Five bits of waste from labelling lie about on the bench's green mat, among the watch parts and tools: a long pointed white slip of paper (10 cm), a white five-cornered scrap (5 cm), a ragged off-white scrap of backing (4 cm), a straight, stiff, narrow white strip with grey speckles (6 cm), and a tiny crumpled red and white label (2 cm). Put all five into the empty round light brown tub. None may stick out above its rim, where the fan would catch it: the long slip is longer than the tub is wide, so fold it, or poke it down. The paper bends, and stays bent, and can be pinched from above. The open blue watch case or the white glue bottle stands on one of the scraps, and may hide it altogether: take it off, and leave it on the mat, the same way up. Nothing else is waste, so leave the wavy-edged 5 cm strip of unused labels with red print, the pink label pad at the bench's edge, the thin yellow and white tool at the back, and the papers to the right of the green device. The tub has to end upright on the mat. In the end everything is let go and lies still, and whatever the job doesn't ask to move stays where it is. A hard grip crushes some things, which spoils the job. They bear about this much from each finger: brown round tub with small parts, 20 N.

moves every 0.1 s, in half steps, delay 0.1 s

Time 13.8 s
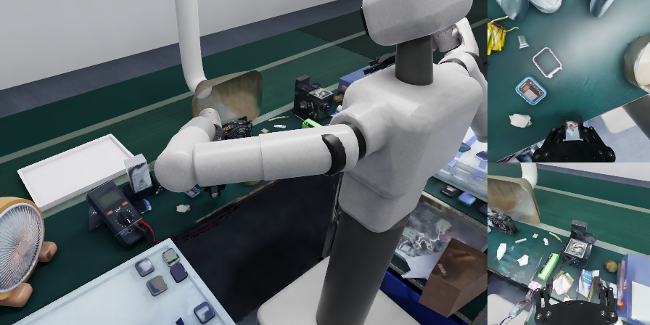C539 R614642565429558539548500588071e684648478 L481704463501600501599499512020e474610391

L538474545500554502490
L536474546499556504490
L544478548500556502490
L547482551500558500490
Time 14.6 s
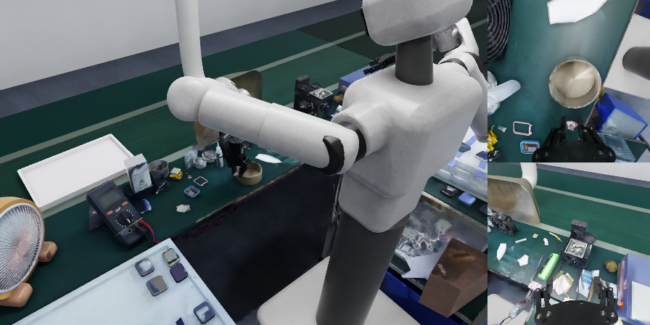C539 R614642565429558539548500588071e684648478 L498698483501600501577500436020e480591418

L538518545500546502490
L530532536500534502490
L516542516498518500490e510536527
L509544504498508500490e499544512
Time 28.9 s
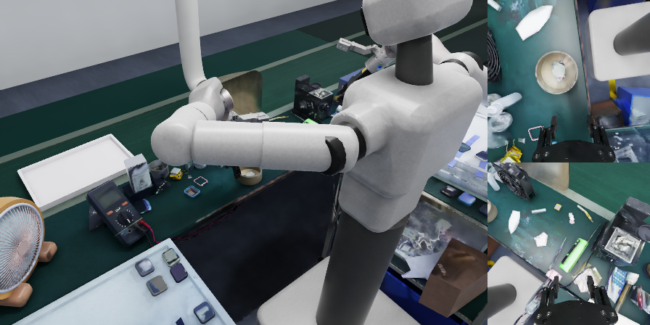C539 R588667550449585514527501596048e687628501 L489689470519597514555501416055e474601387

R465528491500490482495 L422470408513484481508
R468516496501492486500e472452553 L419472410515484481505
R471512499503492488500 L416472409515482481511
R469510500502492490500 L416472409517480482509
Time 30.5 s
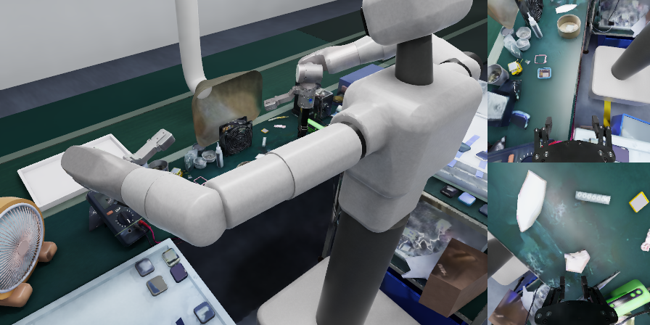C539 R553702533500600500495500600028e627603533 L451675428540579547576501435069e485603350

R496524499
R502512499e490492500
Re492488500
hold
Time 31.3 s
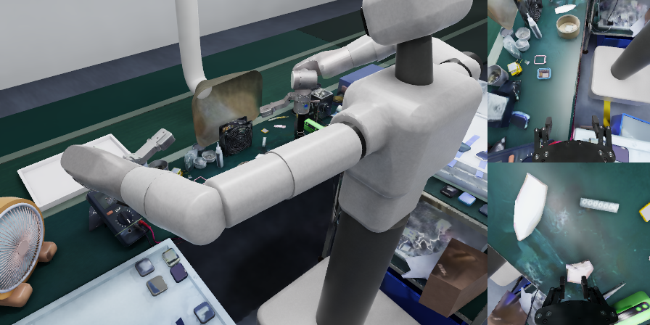C539 R552705533500600500496500600028e622603533 L451675428540579547576501434069e485603350

R500502498500498500500
R501506496500496498500
R501508496
R499508496500496500500e480470497
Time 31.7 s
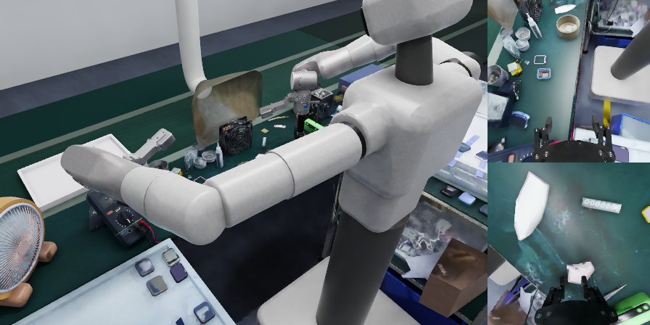C539 R552706532500600500494500600028e621602533 L451675428540579547576501434069e485603350

R501508496500494500500e476462496
R501502502504494499500
R498500500
R501506496e484480496
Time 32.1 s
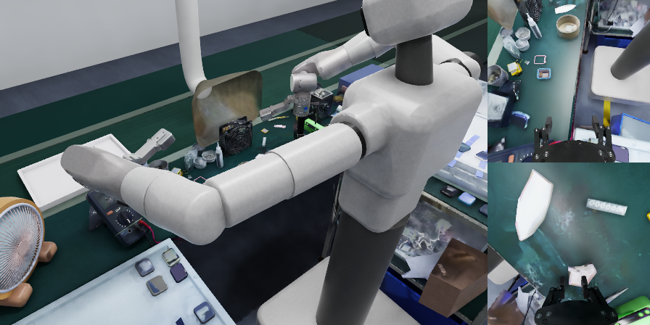C539 R552707532500600501491499600028e617598532 L451675428540579547576501434069e485603350

R502508499e479476495
R501506504
R500506502
R500508500
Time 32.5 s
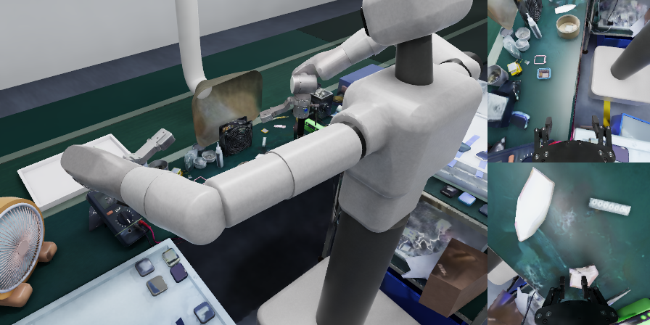C539 R552709532500600501491499600028e615596531 L451675428540579547576501434070e485603350

R502510499
R502508499e488492497
R502508499e486492497
R501508502
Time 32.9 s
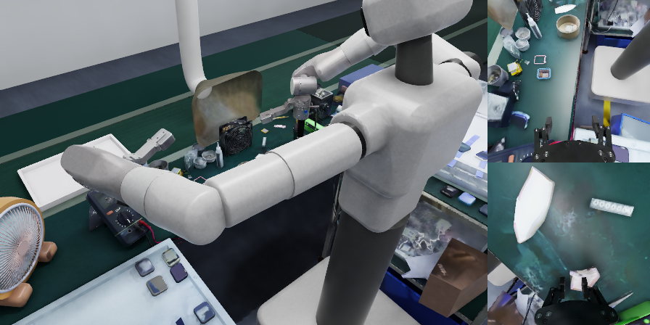C539 R552710531500600501491499600028e614595531 L451675428540579547576501434070e485603350

R500500500
hold
hold
hold
R500502500500500500473
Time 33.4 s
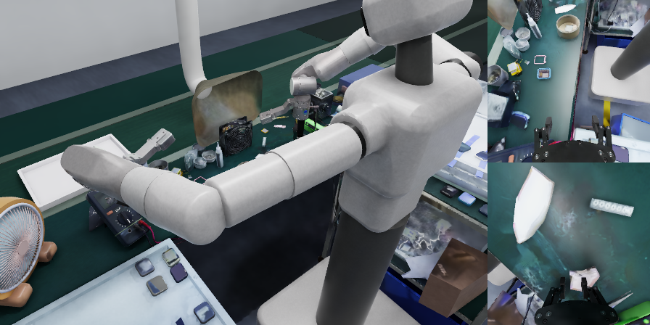C539 R552710532500600501491499600027e614595531 L451675428540579547576501434070e485603350

R500502500500500500473
R500502498500500500483
R502502499500500500493
R500500500500500500493
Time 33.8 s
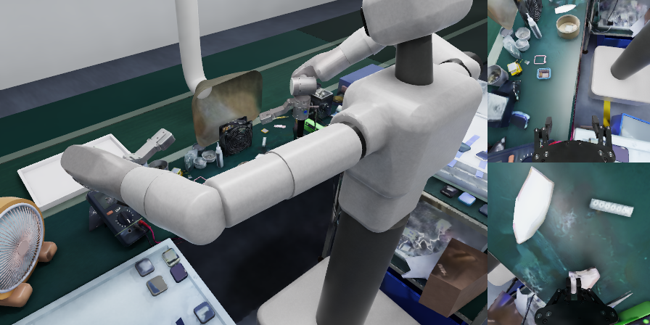C539 R552710531500600501491499600008e614595531 L451675428540579547576501434070e485603350

R500500500500500500492
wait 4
R500482500500498502492
R500464500499496504492
R490438498499494506492
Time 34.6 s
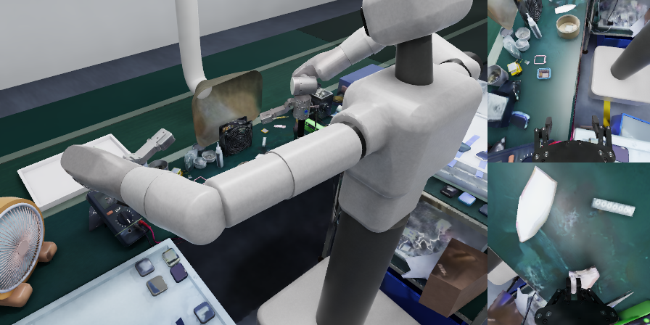C539 R553707531499600500490500599009e615593531 L451675428540579547576501434070e485603350

R482422491500492508492
R454426470500490510492
R434442451499488512492
R414456431499484512492
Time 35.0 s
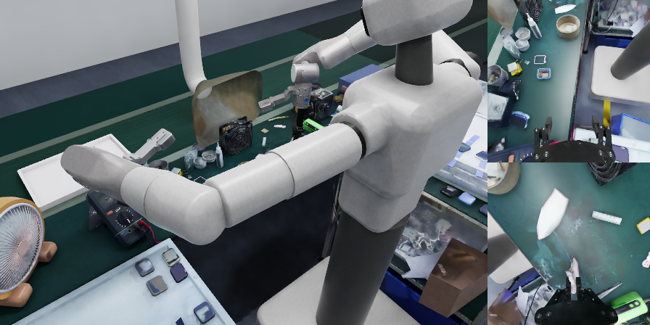C539 R545695526493600499484500599009e615587530 L451675428540579547576501434070e485603350

R408462423499484512492
R404466420497484514492
R406468423496482516492
R404472420494480517492
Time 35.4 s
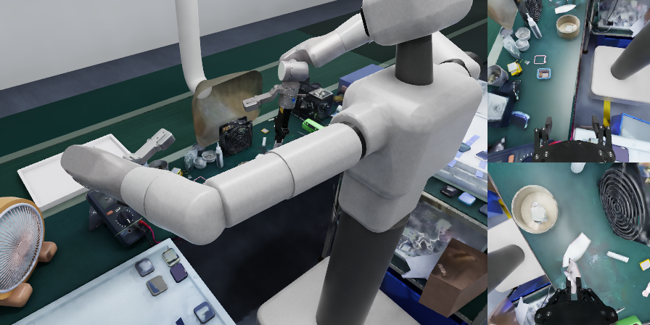C539 R527688511484599496473500596009e606586527 L451675428540579547576501434070e485603350

R405476418494480517492
R415480427494482515492
R424484432495482513492
R444488451496488509492
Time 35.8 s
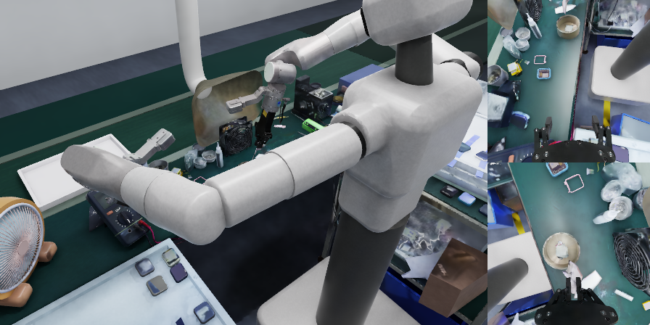C539 R510683497474596489461500592009e597587522 L451675428540579547576501434070e485603350

R461492466499492506492
R481496485
R492498492
hold
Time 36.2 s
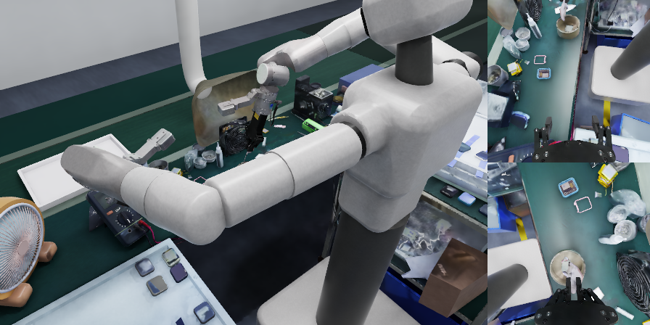C539 R505683492473595488458500591009e593587520 L451675428540579547576501434070e485603350

hold
hold
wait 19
R493514494498498501492
R486530490
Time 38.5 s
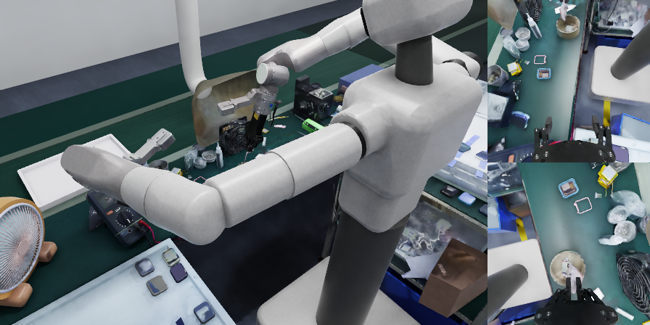C539 R504683492472595487457500590009e592589519 L451675428540579547576501434070e485603350

R492552492
R496566493
R512562493e501554504
R523550489e513550514
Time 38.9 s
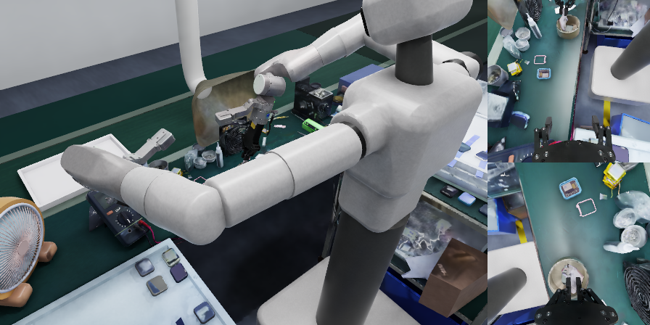C539 R503693491471595487456499590009e590594519 L451675428540579547576501434070e485603350

R527544484
R526542486
R515540491
R507538498
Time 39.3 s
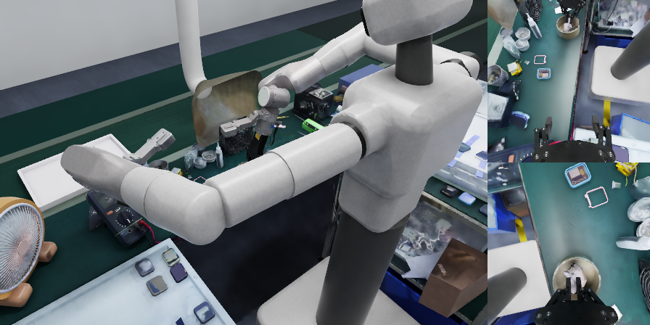C539 R507701488472595486457501590009e591601520 L451675428540579547576501434070e485603350

R501524502500500500514e502528500
R502510500500500500512e506520501
R502502499498502500510
hold
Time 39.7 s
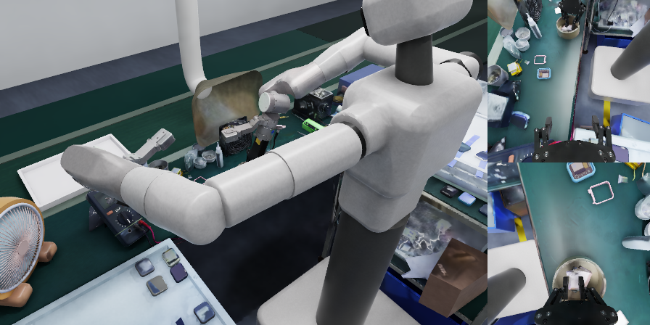C539 R507704488471595486456501590019e592605520 L451675428540579547576501434070e485603350

hold
hold
hold
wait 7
R503484505
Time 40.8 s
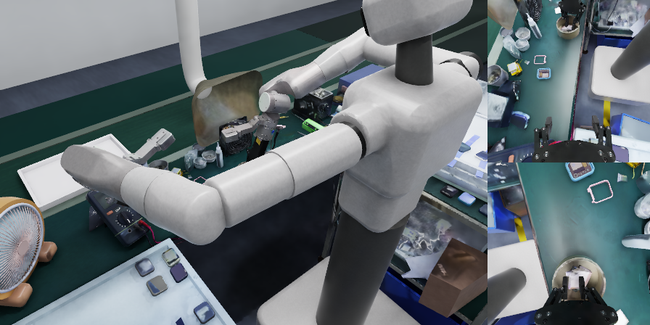C539 R507704488472595486457500590020e592604521 L451675428540579547576501434070e485603350

R504466507
R514464534502496500500
R527474558502494499500
R543486591502492499509
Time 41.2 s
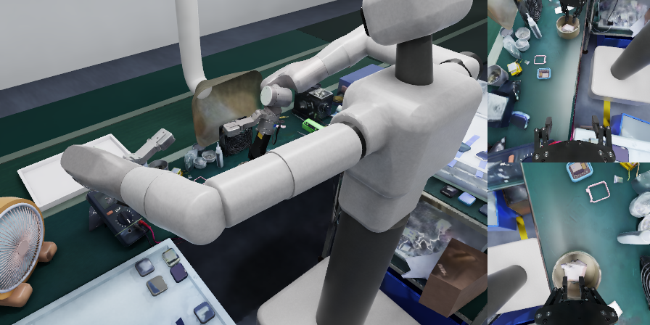C539 R510699493473595485455501589020e596601523 L451675428540579547576501434070e485603350

R552488606502490499509e560480532
R552496620503492497512e557488529
R545500618500494498508
R533512622505480495514
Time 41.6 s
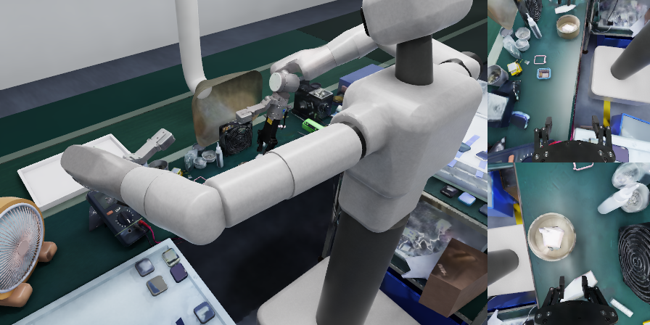C539 R520698513475595483447501585033e603597527 L451675428540579547576501434070e485603350

R523516623510466494511
R505522611510460492507
R494526597510460492500e449546473
R491526568508470494500e455552474
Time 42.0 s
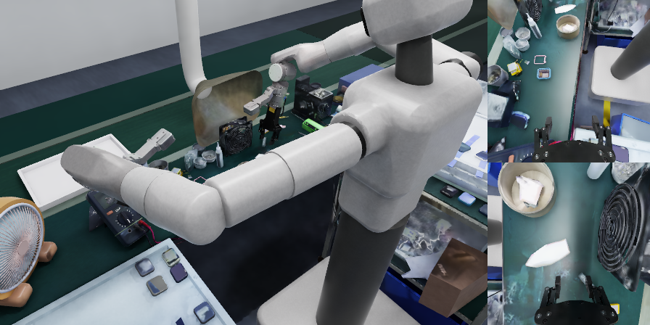C539 R523702536485597484426499567044e600598525 L451675428540579547576501434070e485603350

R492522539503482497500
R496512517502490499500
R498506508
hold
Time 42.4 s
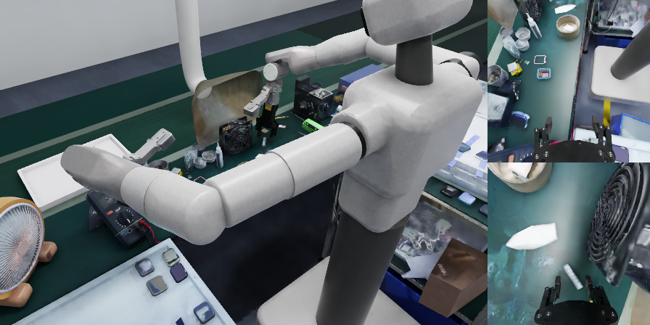C539 R521704541487598484421499561044e595604522 L451675428540579547576501434070e485603350

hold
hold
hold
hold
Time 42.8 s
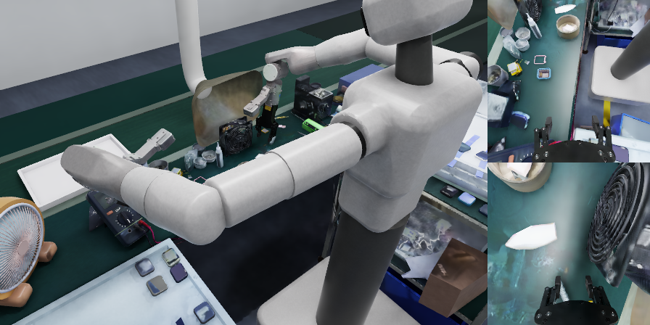C539 R521704541487598484421499561044e595604522 L451675428540579547576501434070e485603350

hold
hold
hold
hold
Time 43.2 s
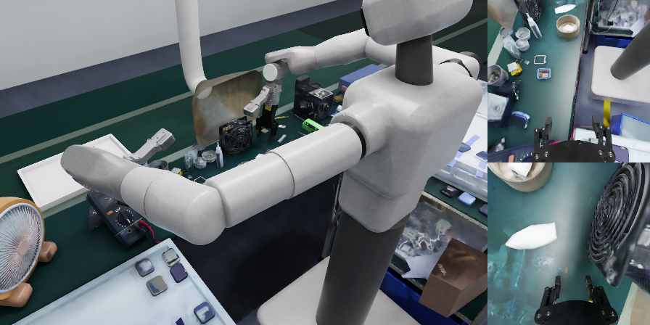C539 R521704541487598484421499561044e595604522 L451675428540579547576501434070e485603350

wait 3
R519500505496494501496
R538500512493490502500
R568500525491486504489
R585498530490482506491
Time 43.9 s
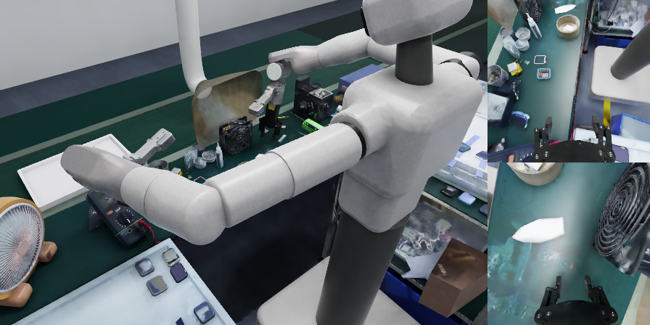C539 R528705542487597479416500554038e599604525 L451675428540579547576501434070e485603350

R575498529490486506494
R554496522493490504500
R527498509
R512500503
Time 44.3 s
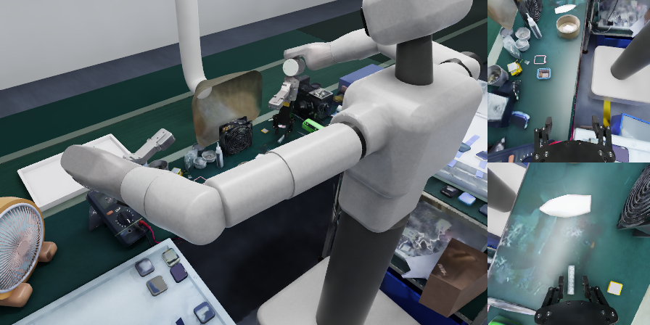C539 R540705546486595473412501547032e607603529 L451675428540579547576501434070e485603350

hold
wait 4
R498502500
R498506500500504500500
R498508500
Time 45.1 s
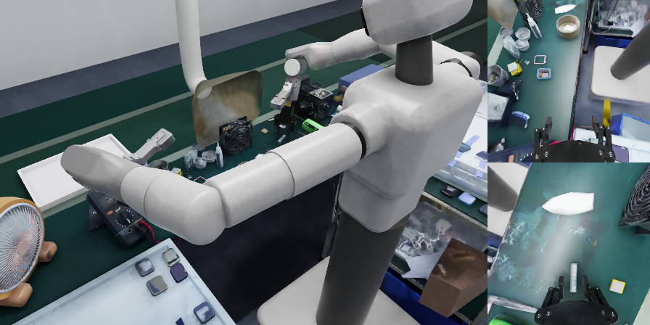C539 R540705546486595473412500548032e608603529 L451675428540579547576501434070e485603350

R499510498500504502500
R497510497
R499510496500504500500
R499506496
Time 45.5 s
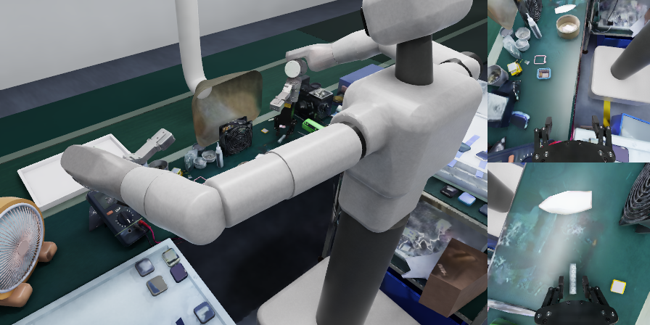C539 R539706546485595474413500550032e608603529 L451675428540579547576501434070e485603350

R499506496
R499508498
R499510498
R499510498
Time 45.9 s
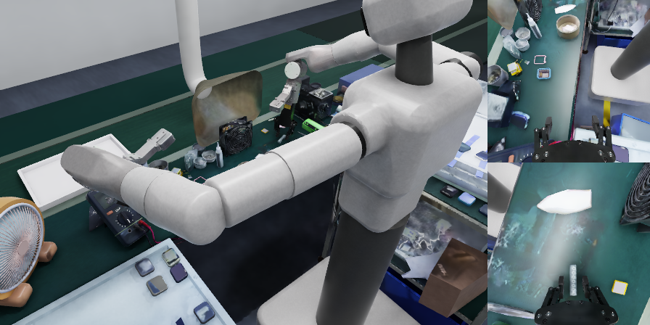C539 R539707546485595474413500550032e608604529 L451675428540579547576501434070e485603350

R499510498
R500510498
R500510498e502514499
R500510500
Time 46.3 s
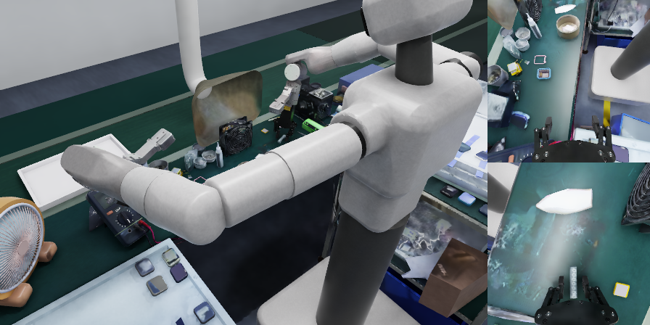C539 R539709546485595474413499550032e608605529 L451675428540579547576501434070e485603350

R500510498
R502510499
R502514499
R500500500
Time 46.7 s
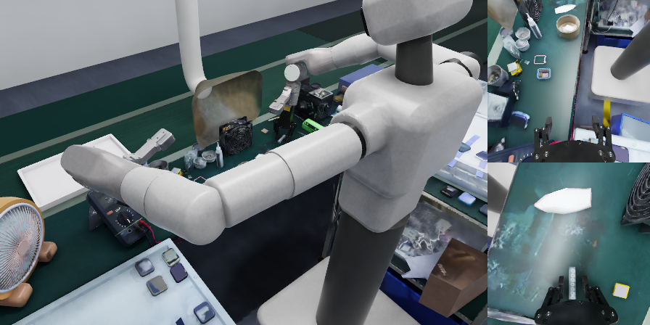C539 R539709546484595474413499550032e608607529 L451675428540579547576501434070e485603350

R500500500
R500500498
hold
R500500498500500500474
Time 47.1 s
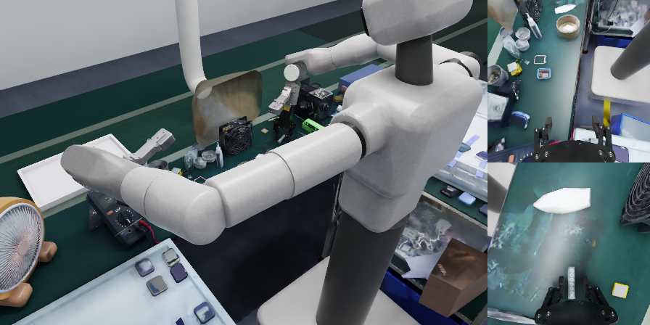C539 R538709546484595474414499550032e608607528 L451675428540579547576501434070e485603350

R500500498500500500474
R502500500500500500484
hold
hold
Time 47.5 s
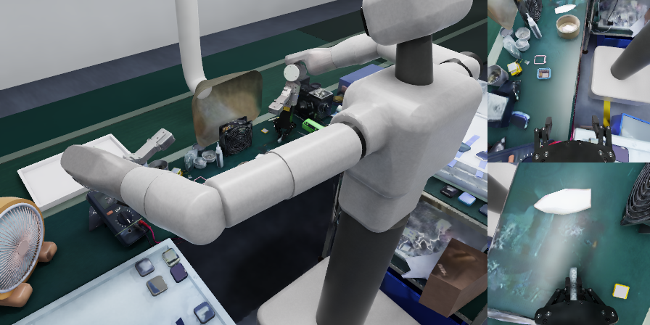C539 R539709546484595474413499550011e608606529 L451675428540579547576501434070e485603350

hold
R500476500
R500452500
R498460501
R496482501
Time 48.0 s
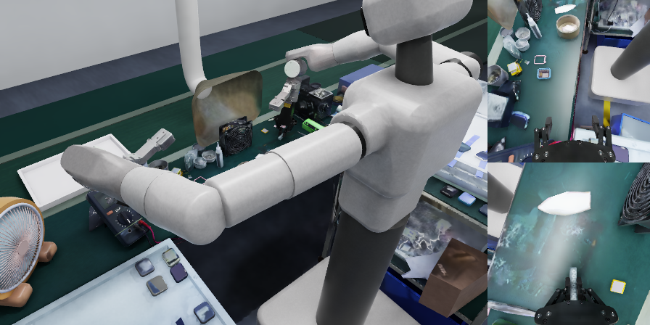C539 R539704547484595474413499550011e609603529 L451675428540579547576501434070e485603350

hold
hold
hold
R490496481498502500490
R480494464500504500490
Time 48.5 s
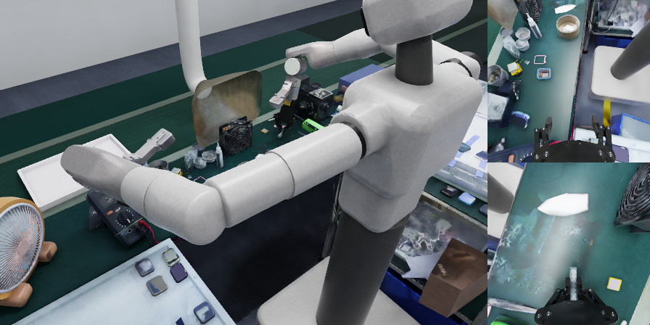C539 R538703546485595474414500551011e610602530 L451675428540579547576501434070e485603350

R461486435500508502490
R448480413500510502490
R439476396498510501490
R434476386498510501490e481502493
